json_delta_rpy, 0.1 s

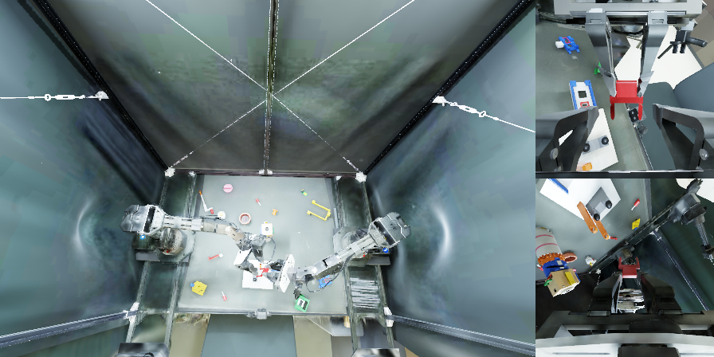R -141 -13 253, 3 83 -56, -78 37 50, 25. L -125 23 248, -60 -59 -54, -80 36 49, 59. Camera -196 16 1252, 43 -2 -90, 1 -100 3

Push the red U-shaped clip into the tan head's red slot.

{"right": {"grip": 0.21}, "left": {"position": {"x": 6.7, "y": -0.4, "z": 4.2}, "rotation": {"roll": -1.2, "pitch": -1.5, "yaw": 2.7}, "grip": 0.95}}
